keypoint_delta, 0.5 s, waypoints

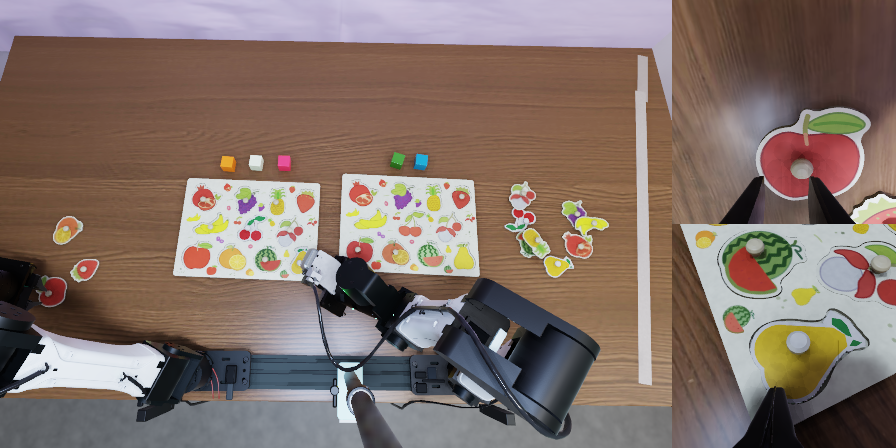R -37 776 125, -70 61 37, 46 -2 89, 0. L -569 759 81, -2 100 -4, 17 4 99, 23. Camera 795, 1 96 29, 100 -1 0

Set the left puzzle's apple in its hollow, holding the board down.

R506508496509514493509515493 L498516503506498511502501502
